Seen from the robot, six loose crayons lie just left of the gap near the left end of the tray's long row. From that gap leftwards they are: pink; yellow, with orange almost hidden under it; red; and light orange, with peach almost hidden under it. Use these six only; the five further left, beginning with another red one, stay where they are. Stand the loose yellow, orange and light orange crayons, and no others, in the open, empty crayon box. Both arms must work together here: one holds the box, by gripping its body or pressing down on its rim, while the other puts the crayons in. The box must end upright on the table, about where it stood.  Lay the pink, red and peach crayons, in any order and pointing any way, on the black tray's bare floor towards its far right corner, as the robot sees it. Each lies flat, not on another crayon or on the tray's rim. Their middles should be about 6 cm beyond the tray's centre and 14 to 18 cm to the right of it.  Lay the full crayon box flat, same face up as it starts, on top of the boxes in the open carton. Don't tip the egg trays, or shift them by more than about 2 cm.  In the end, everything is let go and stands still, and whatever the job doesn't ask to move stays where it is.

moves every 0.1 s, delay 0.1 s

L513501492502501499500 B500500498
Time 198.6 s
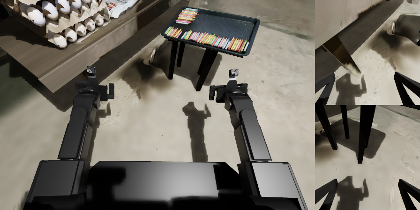C560 R576629350509552585599486498099e581607232 L435627350489550586599515504099e432607230

R501503499 L524501484504502498500
R501503499 L535503476503504496500
R502503499 L529505481501503497500
R502503499 L525500484503503498500
R501503499 L528497483505503498500
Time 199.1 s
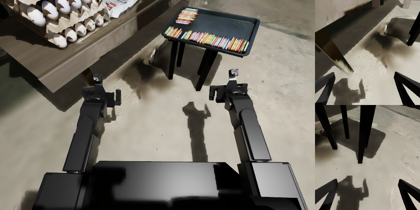C560 R576629350509552585599486498099e581607232 L445627344495545589599512500099e436608223

R501503499 L536501476504504496500
L527505481501503497500
L524501484502502498500
L527497483505503498500
L538501476504504496500
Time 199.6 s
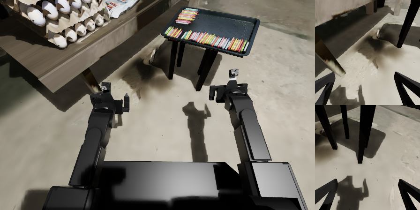C560 R576629350509552585599486498099e581607232 L458626336501537593600508496099e440609216

L526505481501502497500
L524502484502502497500
L527497483504503497500
L534501477503504497500
L526504481501502498500e504499487
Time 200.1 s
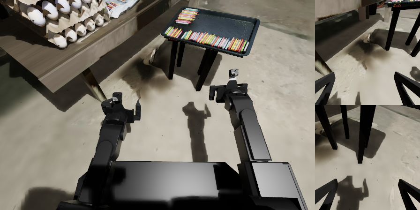C560 R576629350509552585599486498099e581607232 L472627326509532594599504490099e445609208

L520501487501501498500e500499492
L519497489503503498500
L514501487502502499500
L512504488
L511502491500501499500
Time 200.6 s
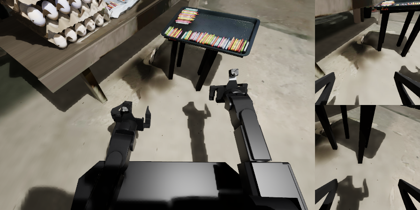C560 R576629350509552585599486498099e581607232 L480627321512529595599502487099e447608204

L511500493501501498500e497500498
L510500493e495500499
L510501493501502500500
L503502493
L503504492500501501500
